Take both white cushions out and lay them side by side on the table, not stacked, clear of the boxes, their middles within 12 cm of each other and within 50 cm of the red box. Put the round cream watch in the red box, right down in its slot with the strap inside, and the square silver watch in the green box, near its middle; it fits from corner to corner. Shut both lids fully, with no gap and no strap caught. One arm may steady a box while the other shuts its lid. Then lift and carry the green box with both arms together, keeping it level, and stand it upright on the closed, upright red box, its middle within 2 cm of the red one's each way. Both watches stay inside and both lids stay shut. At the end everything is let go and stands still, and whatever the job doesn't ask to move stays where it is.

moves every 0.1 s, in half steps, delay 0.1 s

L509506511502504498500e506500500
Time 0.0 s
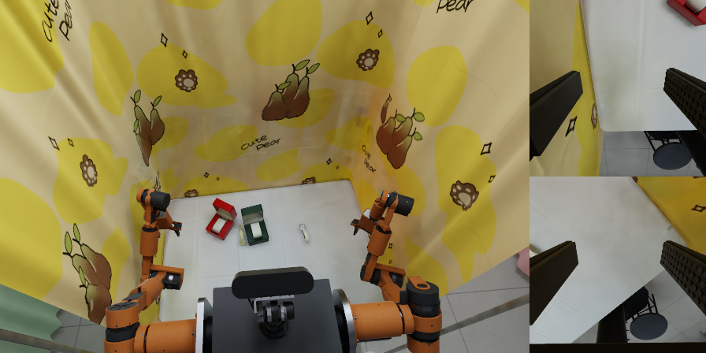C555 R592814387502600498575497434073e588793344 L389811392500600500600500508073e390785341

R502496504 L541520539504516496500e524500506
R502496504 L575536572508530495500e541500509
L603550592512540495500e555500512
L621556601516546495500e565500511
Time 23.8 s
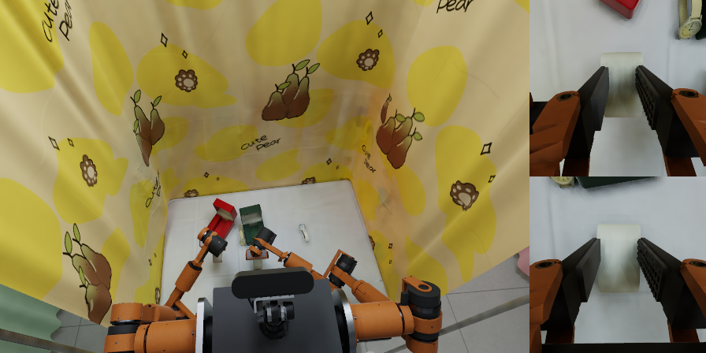C555 R480857386497596529600501508035e554791337 L435842388498598521600500508026e406803315

R500502500500500500522e503494512
R500500500500500500518e505494514
hold
R500492502
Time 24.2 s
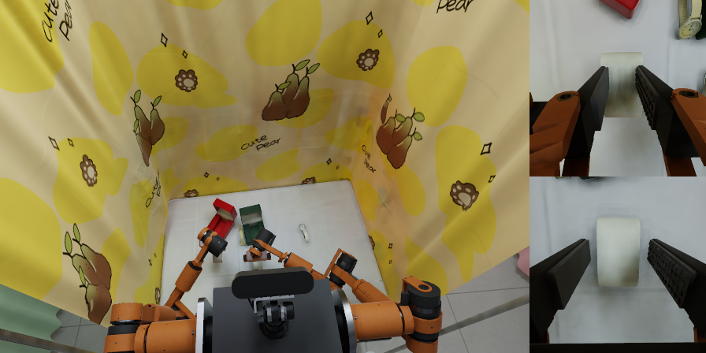C555 R480858385497596528600500508054e554791338 L435842388498598521600500508026e406803315

R500484500
R500472500
R500460500
R498456524500500500460
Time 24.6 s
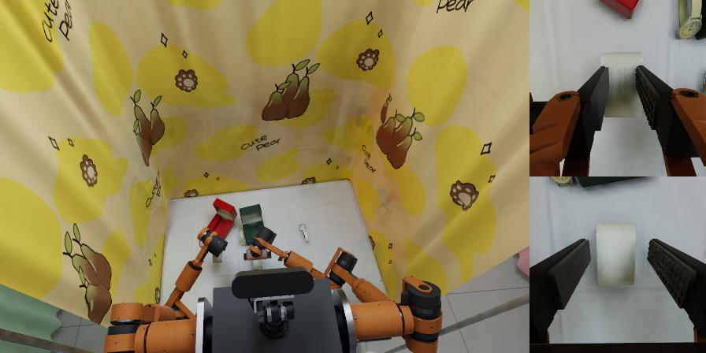C555 R481853385498596529600500508054e554789340 L435842388498598521600500508026e406803315

R494454548500500500460
R494452558500500500470
R492450558500500500490e490454551
R495470534e495470536
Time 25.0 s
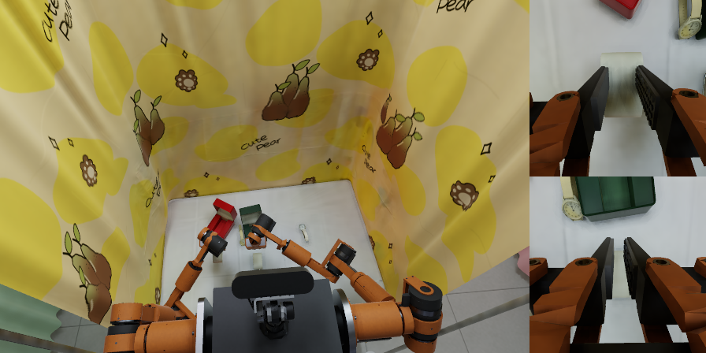C555 R479843396498596528600500508011e552784346 L435842388498598521600500508026e406803315

R499490510
hold
hold
hold
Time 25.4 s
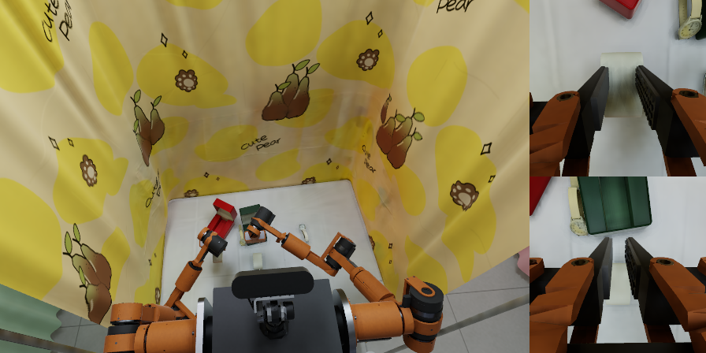C555 R479840399497596529600500508012e551780350 L435842388498598521600500508026e406803315

R497506510500498500500e500496506
R491520533498492500500e495486512
R486532559496484500500e488476521
R486540575498482500500e486468525
R492538582500484500500e486466525
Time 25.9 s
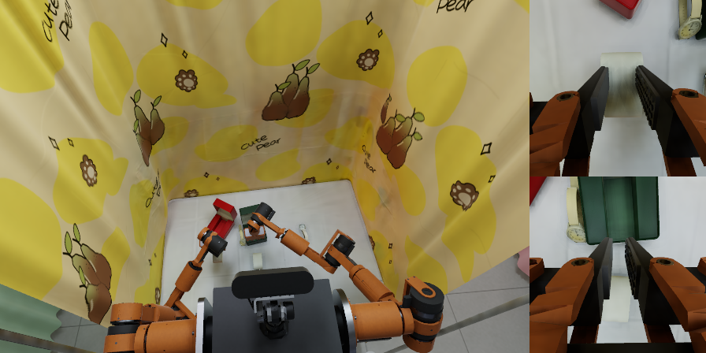C555 R477848408495596526598500518012e550777353 L435842388498598521600500508026e406803315

R497530572500486500500e486468523
R501516546500492500500e491478515
R501504518e498492506
hold
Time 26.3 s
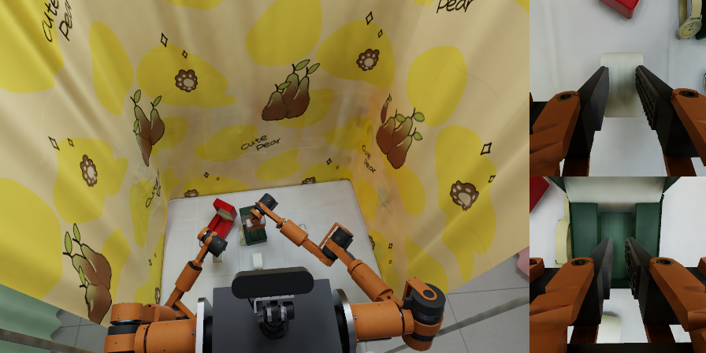C555 R477853418494596526597499524012e548773356 L435842388498598521600500508026e407803315

hold
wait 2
L510504499
L520510498
L526512498
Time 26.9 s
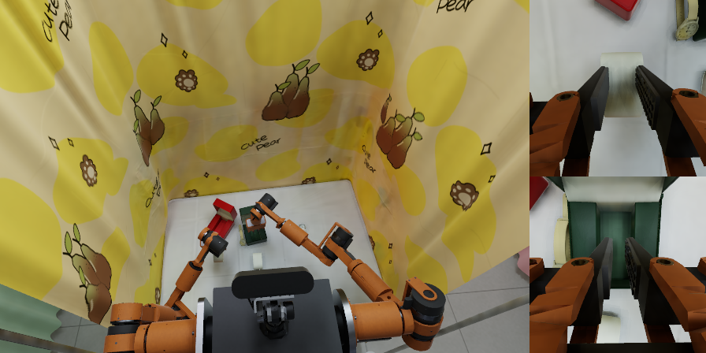C555 R477853418494596526597499524012e548773356 L437842389499598522600500508026e407803315

L526512496
R494508504 L524512496e498498504
R490516505500498500500 L524512496e493498508
R492520505 L524510498
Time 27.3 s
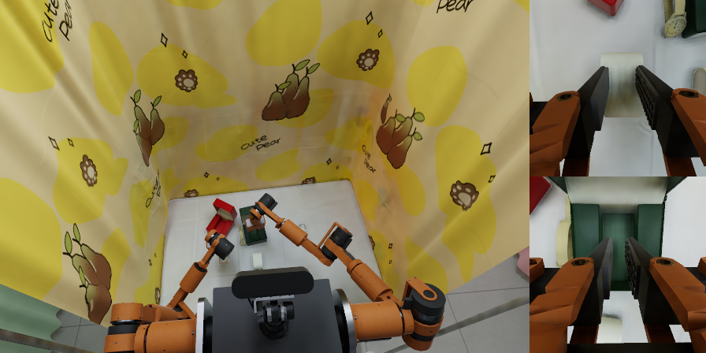C555 R476854419493596526597500525012e546772356 L443845388499598521600500508026e409803314

R496522506 L526510498
R498522506 L526510498
R498522506 L524512496
R500514504500500500510 L524512496e495498508
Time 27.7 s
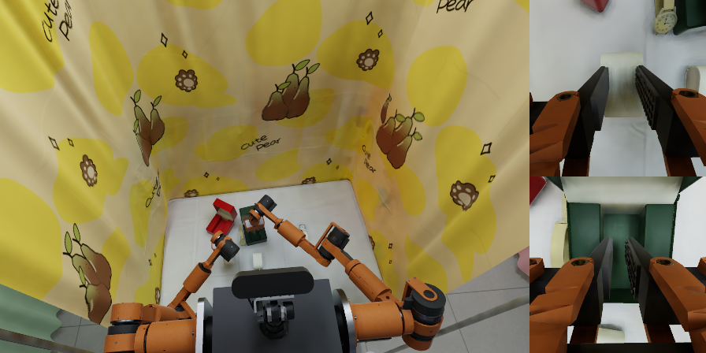C555 R475859420493596526597500525012e544771355 L448847387499598521600500508026e410803315

R500506502500500500510 L524512496e493496512
R510502501500500500507 L522512498
R520500498e521524492 L526512498
R526502498e525528490 L526510498
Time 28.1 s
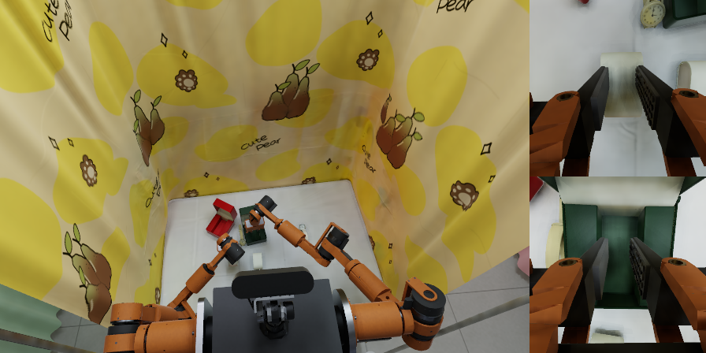C555 R476858421493596527597500526020e545772355 L453850387499598521600500508026e411803315

R526504496 L524510498
R528502498 L524514498e499496508
R528502498 L524516496e497496508
R526502498 L522514496
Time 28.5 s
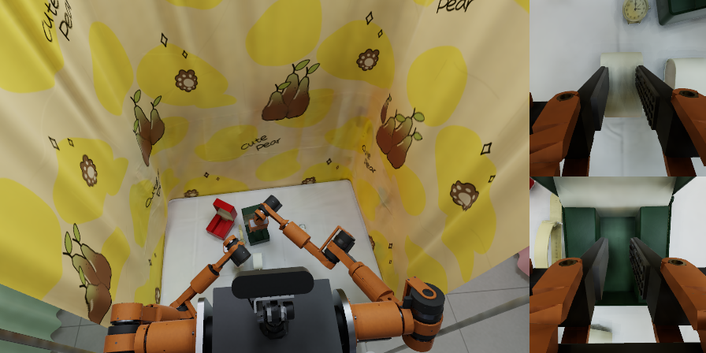C555 R480858421492596527597501526020e550776354 L459852386499598521600499508026e413803316

R526502496 L522514498
R526502496 L520518500
R528502498 L518522501
R528502498 L510516501
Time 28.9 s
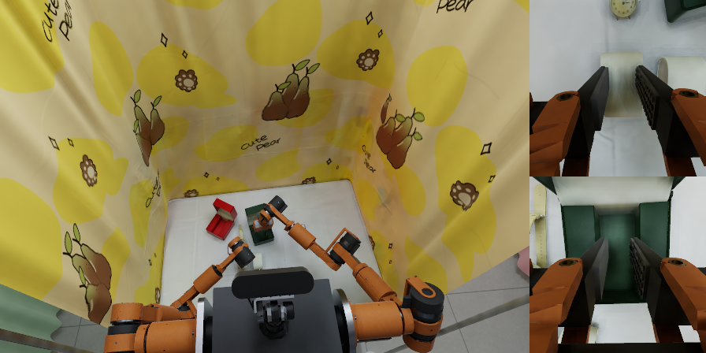C555 R485858420492596527596501526020e556780354 L463856386499598521600500508026e414802316

R528502498 L502508498
R514500499500500500493 L500504500500500500531
R502500500500500500493 L500502500500500500531
R498492498500500500495 L500500500500500500524
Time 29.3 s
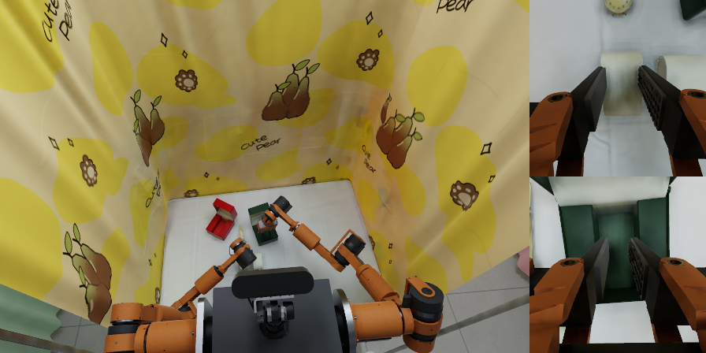C555 R489858420492596527597501526014e559782354 L463857386499598521600499508049e415803316

R500482496 L500500500500500500506
R502476494 L500496500
R503474492 L500492500
R503474492 L500492498
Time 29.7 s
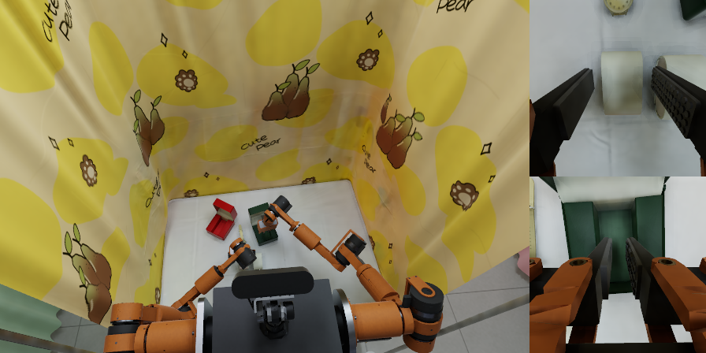C555 R489854418493596526596500527013e560782354 L463857386498598521600500508055e415802316

R502474494 L500492498e493496510
R502480496 L500494500e493496510
R526472498500502500520 L500478502
R550460498500502500520 L500464500
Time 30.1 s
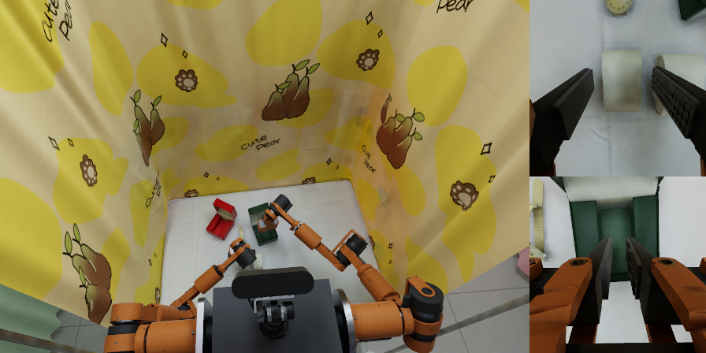C555 R491849417493596526596500526019e563782355 L462855385498598521600500508055e415802318

R558458498500500500514 L496460522500500500479
R558454500 L495458544500500500479
R534474501 L498474530500500500486
R510494501 L499492508
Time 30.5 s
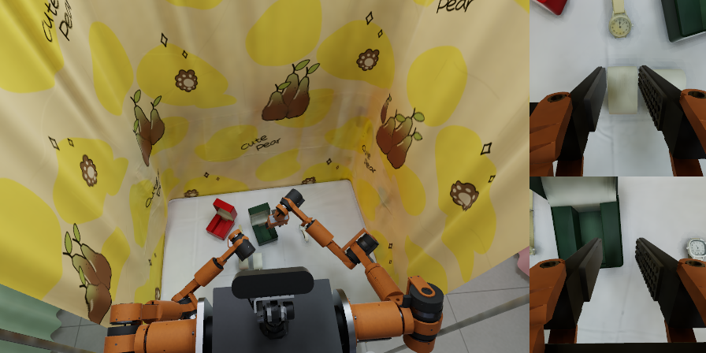C555 R502840418493596527597500525032e570783357 L462846392499598522600499508031e416799322

hold
hold
hold
R542522503496502500500e529514492
R634566504490502499500e591542469
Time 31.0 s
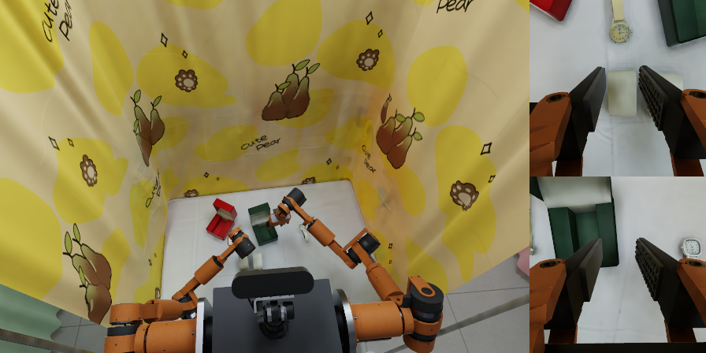C555 R504841417492596526596501527032e577785355 L462846392499598522600499508032e416799323

R709592500488504497500e637558444
R687576494490506495500e618544447
R589534497496504496500e552516476
R518508497
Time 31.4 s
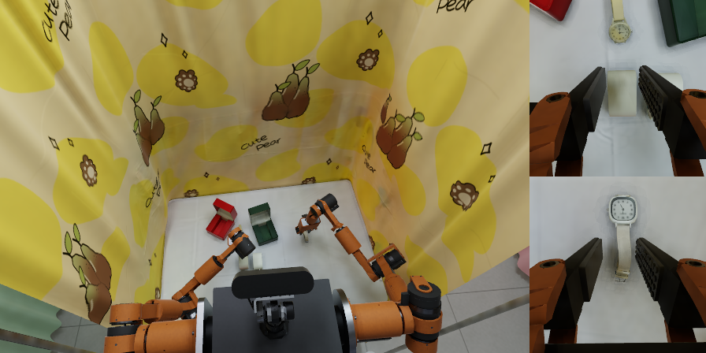C555 R538857416496598519597499524032e593793347 L463846392499598522600499508032e416799324

hold
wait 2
L500510530504496500500e501494510
L493534590512486501500e502484528
L482548629518480503500e505476538
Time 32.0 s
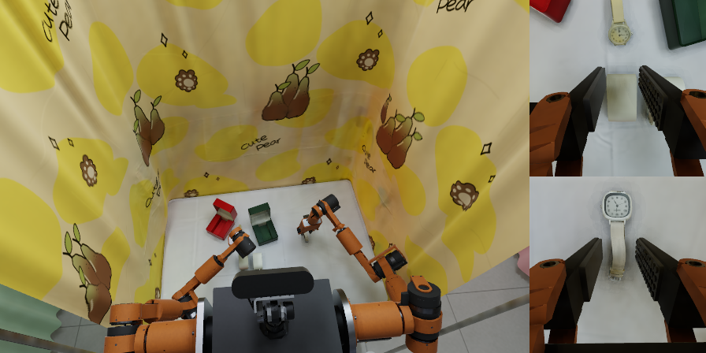C555 R538857416496598519597499524032e594793347 L462850399498597524599499512032e416798325

L482538605514486503500e506480533
L492514548506494500500e503490516
L499502510
hold
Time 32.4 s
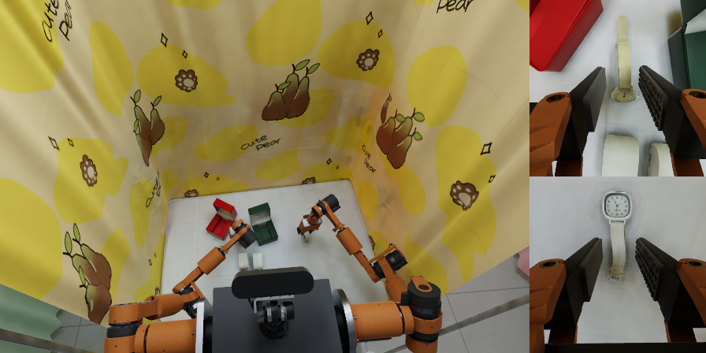C555 R538857416496598519597499524032e594793347 L459856412494595530598500519032e417795330

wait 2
R498508504
R495514508500496500500
R495518508 L502508506
R500520506 L503516512e483490519
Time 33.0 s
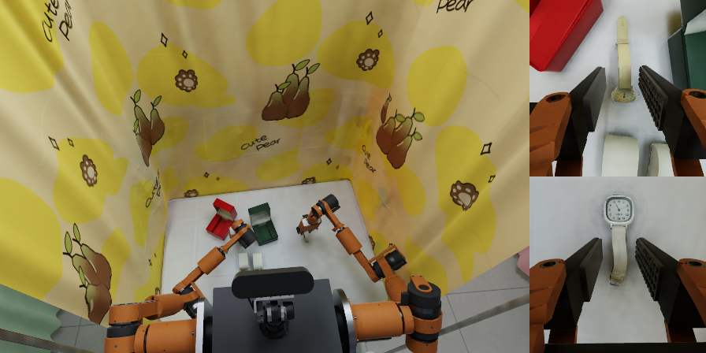C555 R537859417495598519597500525032e594793347 L460856413495595530598500519032e416794331

R500520504 L501520510e478490520
R498520504 L495520510
R498520504 L497520508
R498520504 L500522506
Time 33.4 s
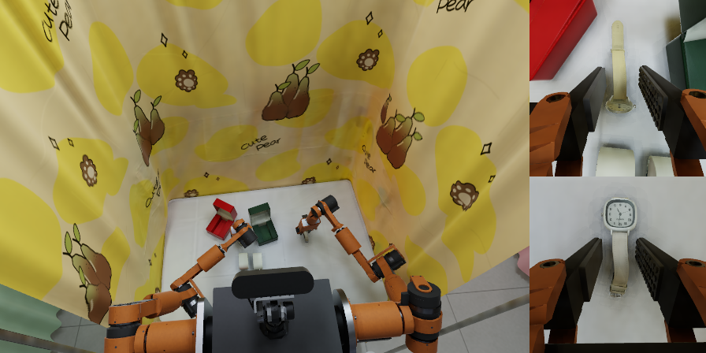C555 R536862419495598520597500525032e593793347 L460860415495595530598499519032e415793333

R500516504500500500496 L500522506
R500512502 L499522508e489494509
R500506500500500500477 L500518506500500500495e487494511
R500500500500500500480 L498510504500500500495
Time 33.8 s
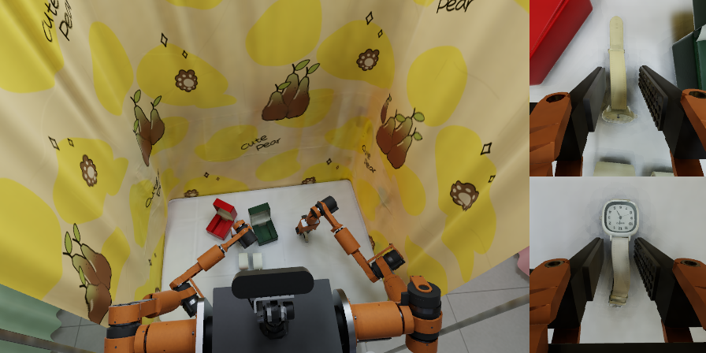C555 R536864420495598520597500525020e592793347 L460864417495595530598499519032e414793334

R498500500500500500489 L498504502500500500477
R500500500 L500502500500500500481
R500496500 L500500500500500500489
R500494500
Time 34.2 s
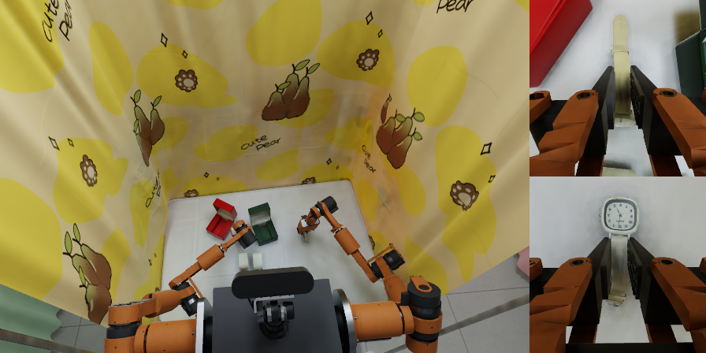C555 R536864420495598520597500525013e592793347 L460865417495595530598499519012e413792334

R500484500500500500505
R500474500 L500498500
R500472500 L500496500500500500506
R500472502
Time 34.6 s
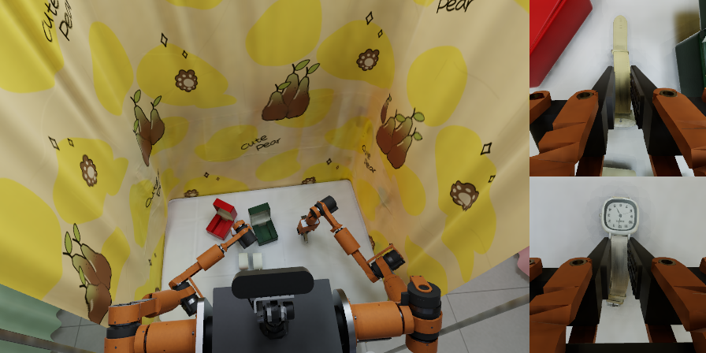C555 R536861418495598519597500526013e592793347 L460865417495595530598499519012e413792334

R500472502 L500496500
R500452500 L503464490
R500436500 L503434480
R500428502 L504424476
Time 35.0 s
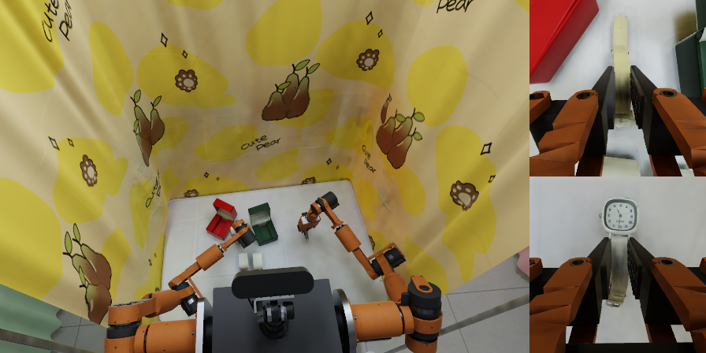C555 R536852419495598519597500526013e593791350 L460858415494595530598500519012e413792335

R500430502 L504424476
R500462502 L503460486
R500488502 L500490496
hold
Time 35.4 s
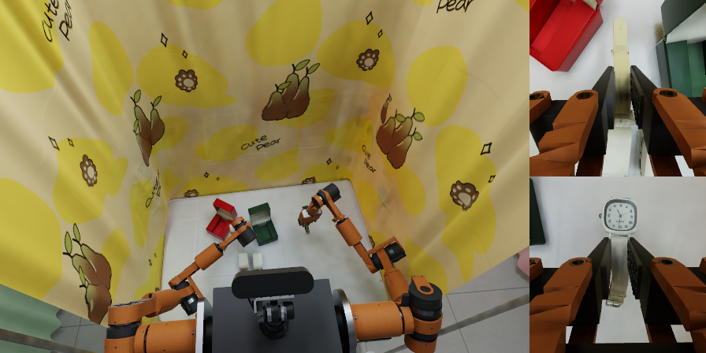C555 R536841420495598520597499526013e592788354 L461848412495595531598499519012e413792335

hold
hold
R490502499500496502500e496498502
R464508499498484502500e483494509
R430516499496468502500e465486517
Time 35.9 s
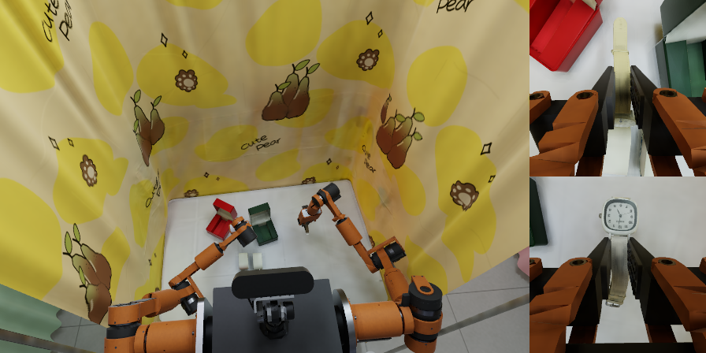C555 R534843419494598518595501530013e590787355 L461848412495595531598499519012e413792335

R402520499496456502500e450480524
R388520498498448502500e442472528
R380522495498444502500e436468527
R384522495500444502500e434464527
